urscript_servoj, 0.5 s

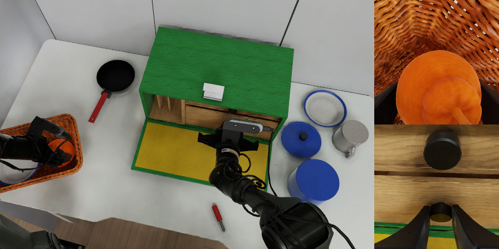R joints 43 113 -55 65 -38 -39, 431 -88 117, 87 3 -49, 3 -100 -1, 24. L joints 41 100 -43 -45 40 92, 279 402 51, 33 -29 -90, -32 -93 18, 76. Camera 12 -48 990, 42 8 -91, 20 -98 0
servoj([0.7490, 1.9684, -0.9641, 1.1373, -0.6698, -0.6775]) # right
rq_move(193) # right
servoj([0.7095, 1.7405, -0.7514, -0.7781, 0.6972, 1.6074]) # left
rq_move(61) # left

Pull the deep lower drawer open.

servoj([0.9519, 1.8497, -0.7229, 1.2378, -0.8113, -0.5782]) # right
rq_move(221) # right
rq_move(76) # left
